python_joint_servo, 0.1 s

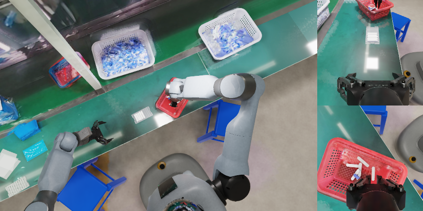R joints -120 -54 49 99 -78 37 9, 430 -284 42, 1 1 -100, -72 69 0, 16. L joints -33 -47 96 -77 -53 0 49, 499 123 50, -5 -57 -82, -100 9 0, 103. Camera 229 -44 1303, 19 -12 -98, -55 -84 0
right.servo_j([-2.101, -0.948, 0.862, 1.727, -1.367, 0.638, 0.166])
right.gripper.move(0.016)
left.servo_j([-0.579, -0.817, 1.673, -1.350, -0.919, -0.008, 0.851])
left.gripper.move(0.103)

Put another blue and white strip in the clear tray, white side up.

right.servo_j([-2.138, -0.960, 0.866, 1.708, -1.363, 0.622, 0.153])
